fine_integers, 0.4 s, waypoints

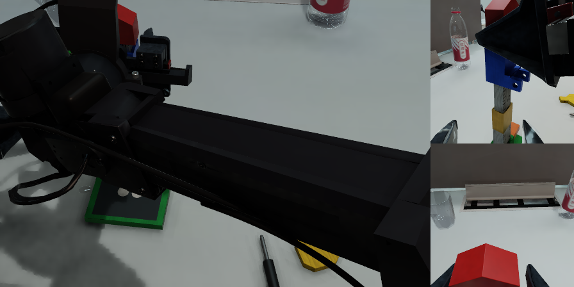R 437 104 217, 96 -6 -27, -6 -100 0, 52. L 404 189 167, 46 -89 -3, -89 -46 1, 48. Camera -31 -29 623, 63 5 -77, 7 -100 0
43682,10425,21732,24754,-790,18792,5200,40436,18943,16671,15823,-9576,15237,4790

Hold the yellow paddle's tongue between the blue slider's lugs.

43538,10383,21966,24774,-834,18887,5268,40444,18941,16673,15826,-9577,15249,4882
